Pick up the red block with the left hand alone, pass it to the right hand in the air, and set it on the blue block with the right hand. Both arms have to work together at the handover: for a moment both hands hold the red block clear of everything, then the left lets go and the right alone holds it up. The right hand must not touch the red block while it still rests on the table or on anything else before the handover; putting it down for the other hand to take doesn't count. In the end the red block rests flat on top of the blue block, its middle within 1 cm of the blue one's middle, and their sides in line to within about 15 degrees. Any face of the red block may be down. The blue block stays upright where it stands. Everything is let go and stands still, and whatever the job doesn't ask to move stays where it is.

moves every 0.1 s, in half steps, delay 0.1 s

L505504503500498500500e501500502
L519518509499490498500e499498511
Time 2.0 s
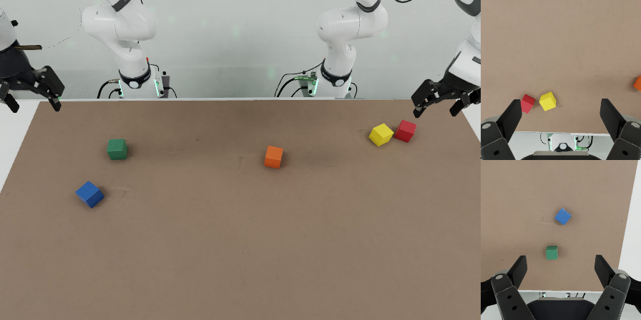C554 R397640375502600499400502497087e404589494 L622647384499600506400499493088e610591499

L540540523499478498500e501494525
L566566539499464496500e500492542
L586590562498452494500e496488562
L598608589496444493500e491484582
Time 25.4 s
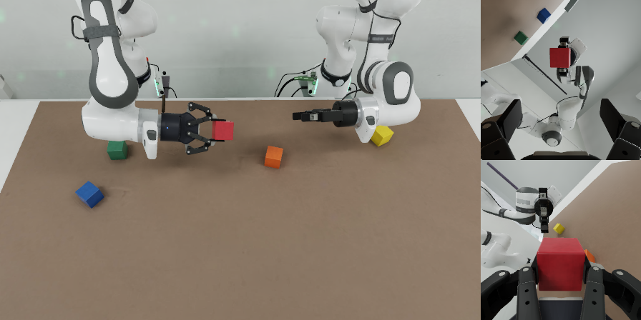C554 R497677396596523512493568427050e412592484 L545672406401498488509429430088e610590501

R400510488496502543490 L511512501
R399508483496502543490 L511512501
R402508481496502541490 L510510499
R400508480496502541490 L508508498
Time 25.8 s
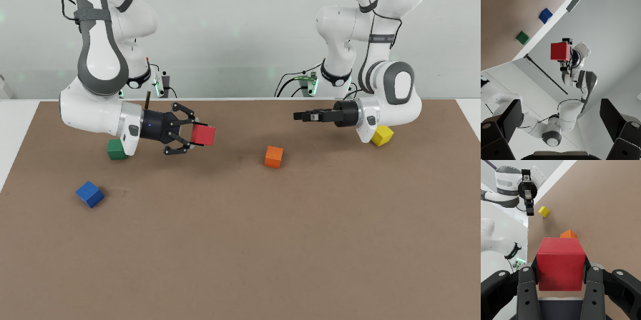C554 R483679394590542512480563425050e409591488 L546673407401499489508430429088e610590501

R399508478496502541490 L503504497
R401508478496502541490 L501504498
R399506476496502541490 L499502496
R397506477494502543490
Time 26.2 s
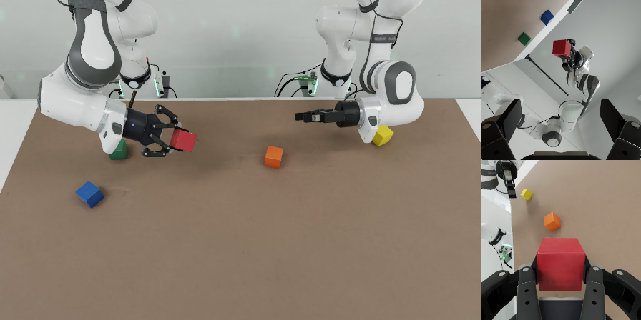C554 R469682390580559511469557423050e407590490 L547673407401500489508430429088e610590501

R399506476494502542490
R399504476494502542490
R397504477494502542490
R399504476494504542490
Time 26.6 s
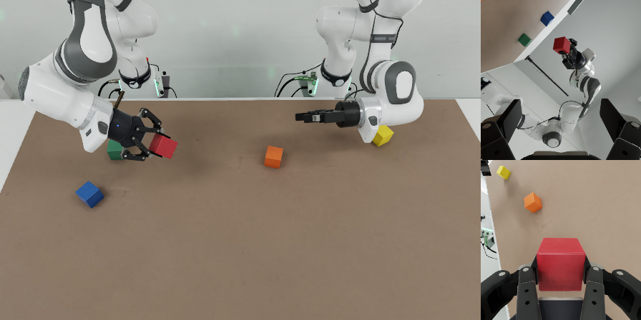C554 R454684386565575510459546421050e406590491 L547673406401501489508430429088e611590502

R396504475494504542490
R394504476494504542490
R396502475493502540490
R396504473494502542490
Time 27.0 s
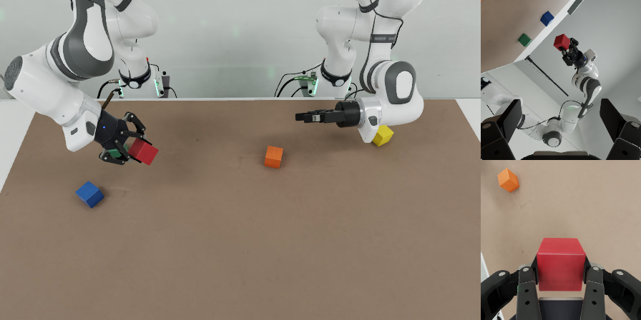C554 R442686383552585508452537420050e406590491 L547673406401501489508430429088e611590502

R393504472494504542490
R397506471494504542490
R395508469494504542490
R394508467492502542490
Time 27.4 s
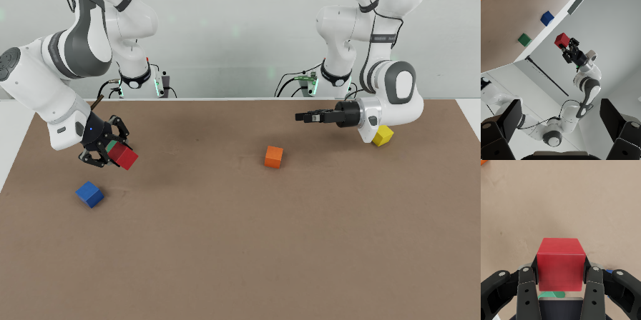C554 R428688380535594506446525419050e405590491 L547673406401501489507430429088e610590502

R395510465493502540490
R395516465493502540490
R395524463493504538490
R397528462494504535490
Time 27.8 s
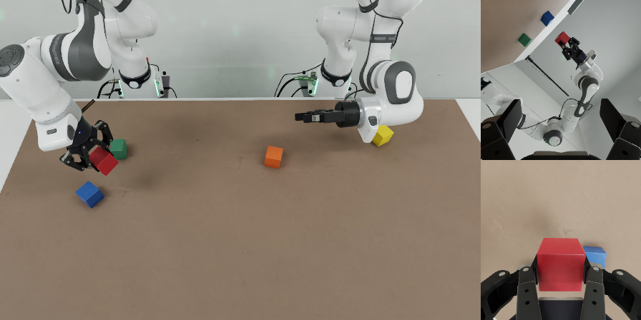C554 R413690376515599503443511418050e405590489 L546673406401501489507430429088e610590502

R410540466494504529490
R424544471496502522490
R436544475497502518490
R446538481496502516490
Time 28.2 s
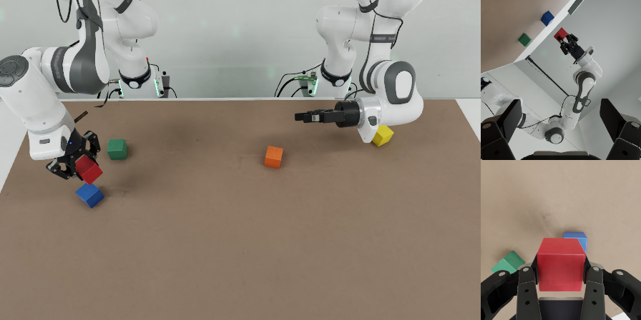C554 R404696373506600502442505419050e405591486 L546673406401501489507430429088e610590502

R458522486495502512490
R467518489497502509490
R473514494496500507490
R475516495496500507490
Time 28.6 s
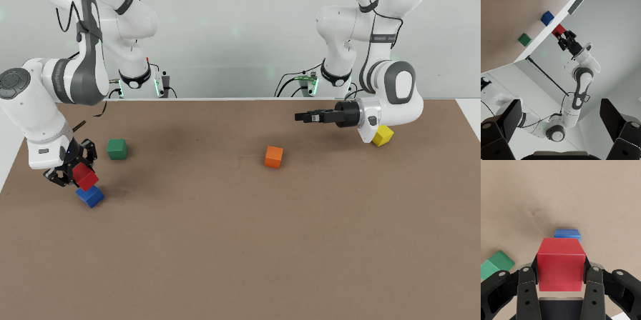C554 R401701371503600502442503419050e405593482 L546673406401501489507430429088e610590502

R475518495496500507490
R476518497496500507490
R476518497496500507490
R476518497498500507490
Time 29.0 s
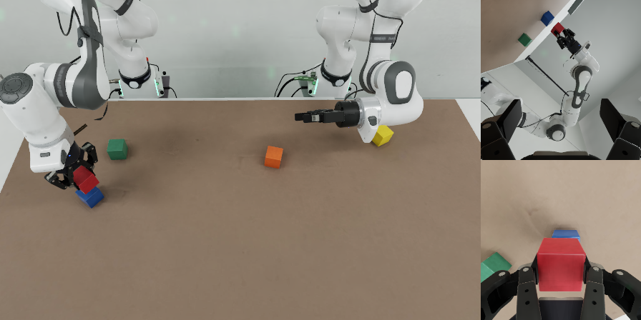C554 R400705371503600502441503419050e405593481 L546673406401501489507430429088e610590502

R477512499498500507490
R477506499495500506490
R478502496495500506490
R479498498495500506490
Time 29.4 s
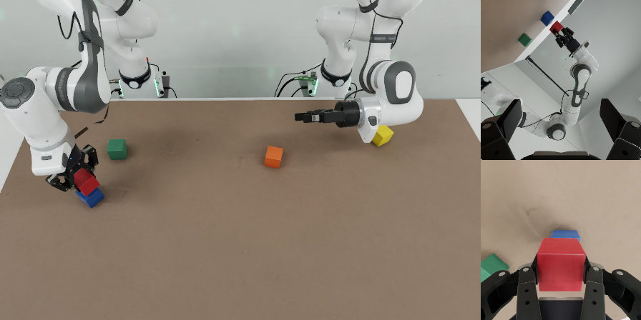C554 R400706371502600502441503419050e405594480 L546673406401501489507430429088e610590502

R481496499495498506490
R481496499495498506490
R484496501
R489496503
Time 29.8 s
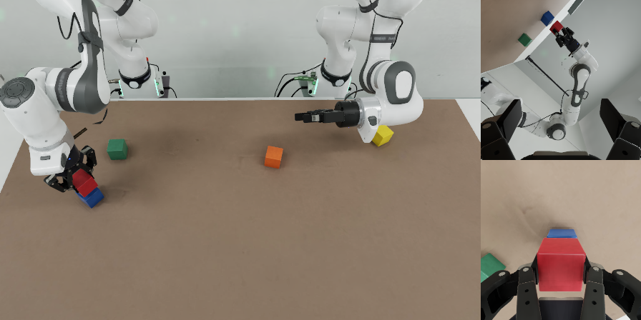C554 R398707370501600501441501419050e405594480 L546673406401501489507430429088e610590502

R495496504
R499494504
R501494504
R501494504
